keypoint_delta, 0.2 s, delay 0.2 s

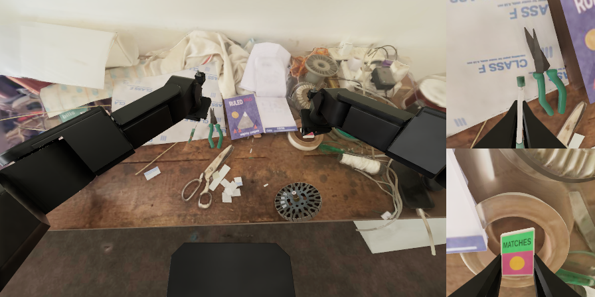R 287 564 381, 1 100 5, 100 -1 0, 33. L -87 516 412, 8 97 24, 96 -1 -27, 5. Base. Camera 600, -1 87 50, 100 1 0

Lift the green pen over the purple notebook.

R500508500505499500496499500 L497480503528490506537496504 B500500500
